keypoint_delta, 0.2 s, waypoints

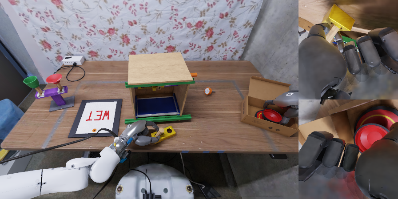R 615 561 403, 40 92 -1, 10 -5 -99, 92, tips -72 -112 227, -72 -226 227, -20 -142 134, -1 -145 130, 17 -145 120. L 36 572 310, 73 68 3, -5 1 100, 14, tips -71 155 213, -73 180 215, -35 150 115, -16 152 116, 7 157 113. Camera 609, -1 74 68, 100 1 0

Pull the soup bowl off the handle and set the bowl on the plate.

R500487500499501505501501496t500500500i500500500 L501500499496502528499502476t494490503i496511502
